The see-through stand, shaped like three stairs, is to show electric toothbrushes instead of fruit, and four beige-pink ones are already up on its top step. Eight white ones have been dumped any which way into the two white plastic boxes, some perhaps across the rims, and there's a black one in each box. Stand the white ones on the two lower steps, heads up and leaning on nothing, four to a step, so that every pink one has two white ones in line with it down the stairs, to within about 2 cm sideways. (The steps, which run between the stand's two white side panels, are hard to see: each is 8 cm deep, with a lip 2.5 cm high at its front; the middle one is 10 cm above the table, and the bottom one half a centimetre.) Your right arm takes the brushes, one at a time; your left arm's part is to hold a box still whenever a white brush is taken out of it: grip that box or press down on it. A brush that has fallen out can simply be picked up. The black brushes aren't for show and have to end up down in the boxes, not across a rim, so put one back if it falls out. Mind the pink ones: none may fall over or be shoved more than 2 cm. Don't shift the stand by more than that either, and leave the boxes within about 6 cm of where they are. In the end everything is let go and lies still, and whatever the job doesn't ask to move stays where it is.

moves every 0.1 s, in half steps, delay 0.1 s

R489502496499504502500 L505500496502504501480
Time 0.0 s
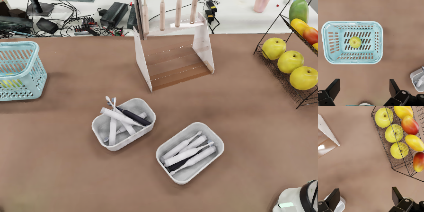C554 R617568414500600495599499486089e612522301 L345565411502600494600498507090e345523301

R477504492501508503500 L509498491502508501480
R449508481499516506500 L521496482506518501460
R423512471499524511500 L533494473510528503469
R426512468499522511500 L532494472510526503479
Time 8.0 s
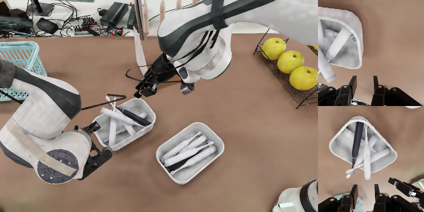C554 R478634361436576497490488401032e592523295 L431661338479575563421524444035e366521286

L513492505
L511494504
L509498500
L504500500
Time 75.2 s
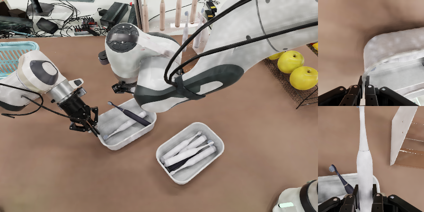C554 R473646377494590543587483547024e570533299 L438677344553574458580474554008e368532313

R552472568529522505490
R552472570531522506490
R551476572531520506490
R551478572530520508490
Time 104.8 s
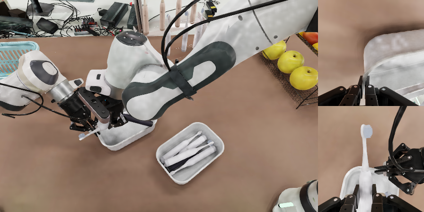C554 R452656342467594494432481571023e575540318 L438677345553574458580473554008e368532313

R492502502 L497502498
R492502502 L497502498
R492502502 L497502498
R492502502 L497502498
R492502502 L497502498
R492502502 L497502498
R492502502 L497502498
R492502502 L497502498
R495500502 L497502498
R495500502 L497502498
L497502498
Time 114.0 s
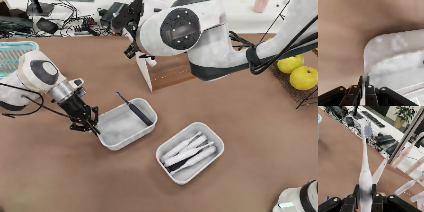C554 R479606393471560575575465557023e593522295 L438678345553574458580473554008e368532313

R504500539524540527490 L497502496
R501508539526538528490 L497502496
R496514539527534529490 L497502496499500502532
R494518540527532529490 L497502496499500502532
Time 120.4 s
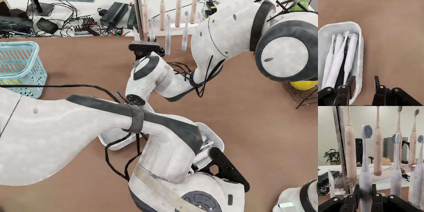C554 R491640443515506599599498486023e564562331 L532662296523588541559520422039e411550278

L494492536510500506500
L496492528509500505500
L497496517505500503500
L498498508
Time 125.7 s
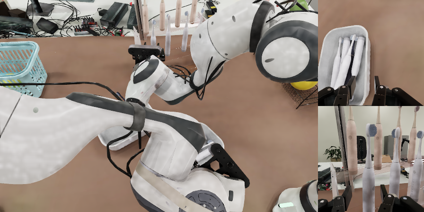C554 R490644439514509599599496487053e564561330 L532661300520587545559526423039e411551278

R502480426
R507474422495498497500
R509474418488496493500
R511476410475492488495
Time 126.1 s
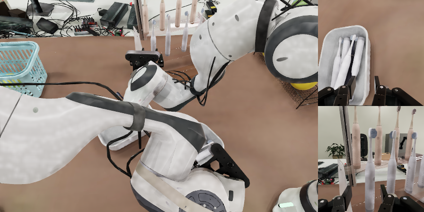C554 R488642428513512598599495488053e564555326 L532661300521587545559526423039e411551278

R507478405464486482495
R506482407458482481485
R508484411454478479489
R509490409454476479484
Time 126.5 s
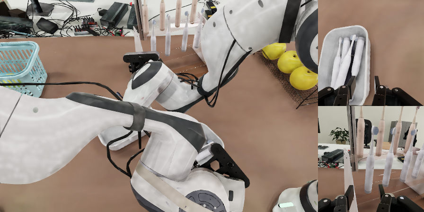C554 R488641414508529595599488495042e570545320 L532661300521587545559526423039e411551278

R508496408455474477493
R504502406457472478495
R502506407458470481500
R499508408458470481500
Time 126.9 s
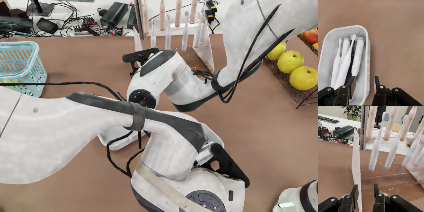C554 R488643400501552586597480512030e578536314 L532661300521587545559526423039e411551278

R500510410460468482500
R498512414460466482500
R497516416460466485500
R497518418459464487500
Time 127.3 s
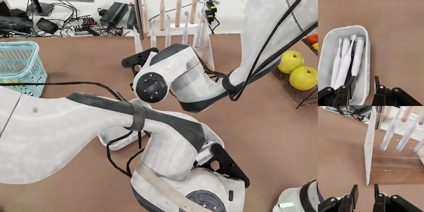C554 R487646386493571570592478532030e583531310 L532661300521587545559526423039e411551278

R495520422461462488500
R495522426462462490500
R496522434464462491500
R496516454476470494500
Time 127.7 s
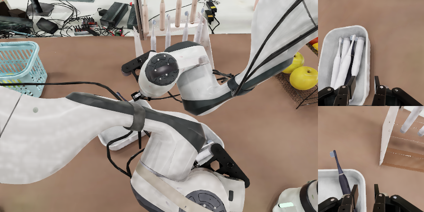C554 R486650373486585551584483552030e587529308 L532661300521587545559526423039e411551278

R495514463478472495500
R494514465480474495500
R492514466479474497500
R489510475483478497500
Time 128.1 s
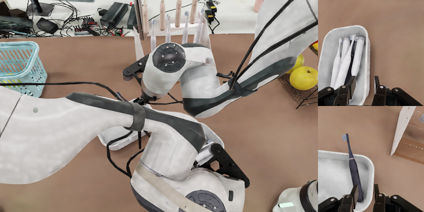C554 R487654367482591538577489563030e589528309 L532661300521587545559526423039e411551278

R488512480484480500500
R485512482486480501500
R485514482484482500500
R485514482484482500500
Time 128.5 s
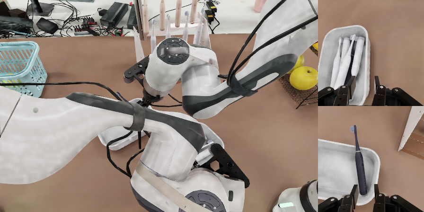C554 R487655364481594529571493570030e591529311 L532661300521587545559526423039e411551278

R483510486487484502500
R482508488487484502500
R482506488487486502500
R483504490490488501500
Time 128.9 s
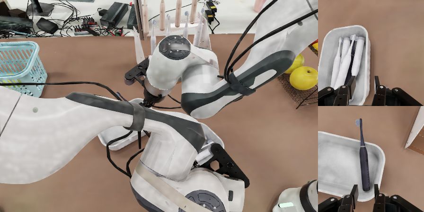C554 R487657362479595523567497574030e592530314 L532661300521587545559526423039e411551278

R482500495495490502500
R483496497496492503500
R483494497496494503500
R484492500496494503500
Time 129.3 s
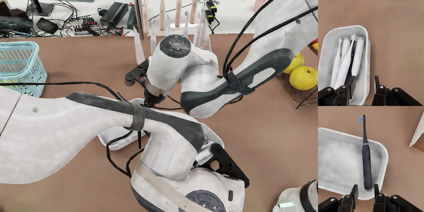C554 R487659361479596520565498576030e592530315 L532661300521587545559526423039e411551278

R484494500
R486494501
R486496504
R488496505
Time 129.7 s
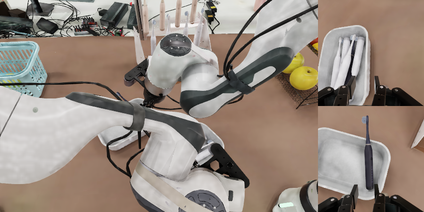C554 R486658360478596519563500577030e593531316 L532661300521587545559526423039e411551278

R494498503
hold
hold
R504500500
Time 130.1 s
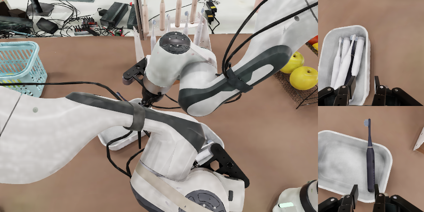C554 R485658361476596518563501578030e593531317 L532661300521587545559526423039e411551278

R504500500
R504500500
hold
hold
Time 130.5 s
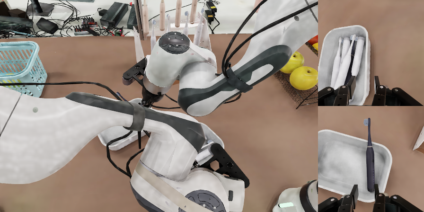C554 R485658361477596518563501578030e593531317 L532661300521587545559526423039e411551278

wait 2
R493508508
R487518516
R472540530
R458560543
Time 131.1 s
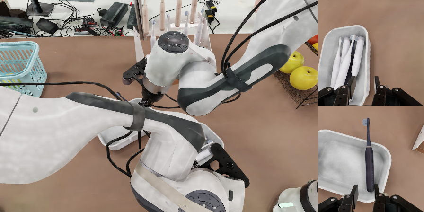C554 R485658362478596518563500578030e592532318 L532661300521587545559526423039e411551278

R459560537502502501500
R458568534
R458574534
R461576529
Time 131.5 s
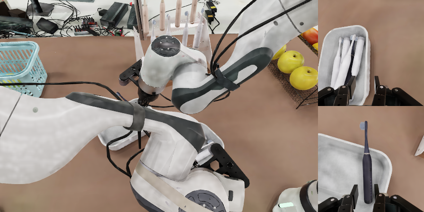C554 R480665367478596518563500578030e588538325 L532661300521587545559526423039e411551278

R465580526
R469578519
R471574516
R474562513
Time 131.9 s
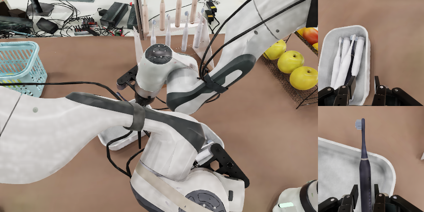C554 R477675370479596518563499578030e583545330 L532661300521587545559526423039e411551278

R476552510
R480540507502500505500
R481532505503500506500
R484526505503500506500
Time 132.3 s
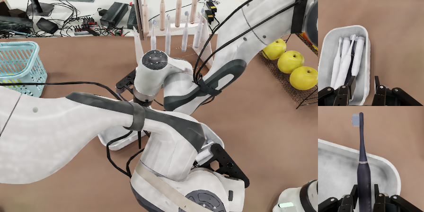C554 R476681372479596518563499578030e580550333 L532661300521587545559526423039e411551278

R486524501503500506500
R488520500
R489518499
R489516499
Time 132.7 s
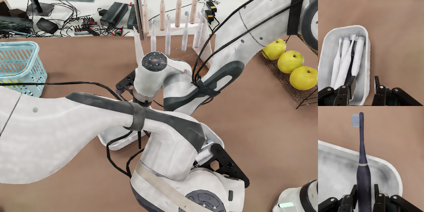C554 R475682372479596518563499578030e579551334 L532661300521587545559526423039e411551278

R489514499
R490514497
R492514498
R493514496501502503469
R497510498499500502469
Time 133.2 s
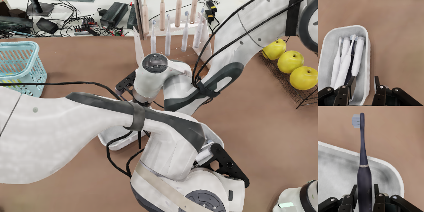C554 R474683372478596519563499578029e579551334 L532661300521587545559526423039e411551278

R497504501500500500472
R499502502500500500475
R500502500500500500475
R500502500500500500475
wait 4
R500496500
R501488498
R501478498
R501468498
R501464498
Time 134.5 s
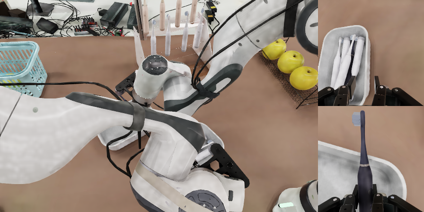C554 R474683372477595519563500577025e578552334 L532661300521587545559526423039e411551278

R504458497
R507462495
R512466495
R515472494
